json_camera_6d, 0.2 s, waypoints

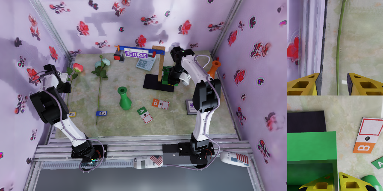R 164 -82 977, -21 48 85, -18 84 -52, 3. L -514 -31 1030, -16 25 96, 98 -3 17, 31. Camera 942, -2 -51 -86
{"right": {"position": [0.164, -0.082, 0.977], "rotation": [0.961, 0.262, 0.091, -0.179, 0.836, -0.519], "gripper": 0.003}, "left": {"position": [-0.514, -0.031, 1.030], "rotation": [-0.070, -0.969, 0.238, 0.985, -0.030, 0.170], "gripper": 0.031}}

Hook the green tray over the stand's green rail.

{"right": {"position": [0.164, -0.092, 0.978], "rotation": [0.958, 0.264, 0.112, -0.173, 0.842, -0.511], "gripper": 0.000}, "left": {"position": [-0.514, -0.026, 1.037], "rotation": [-0.070, -0.967, 0.246, 0.988, -0.033, 0.150], "gripper": 0.030}}
